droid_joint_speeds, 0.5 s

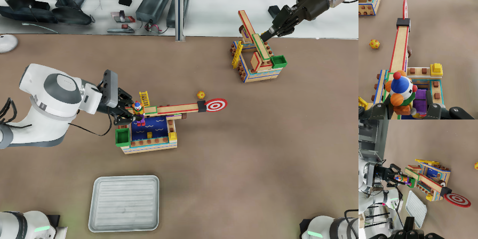R joints 22 14 -20 -94 56 85 -32, 545 -259 420, -28 76 -58, 31 -50 -81, 0. L joints -52 -2 14 -145 -85 150 118, 391 149 203, 8 -71 -70, -99 -14 4, 43. Camera 11 -1 904, 45 0 -89, 2 -100 1

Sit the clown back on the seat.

[0.00, 0.00, 0.00, 0.00, 0.00, 0.00, 0.00, 1.00, 0.01, 0.03, 0.00, 0.01, -0.04, -0.02, 0.04, 0.97]
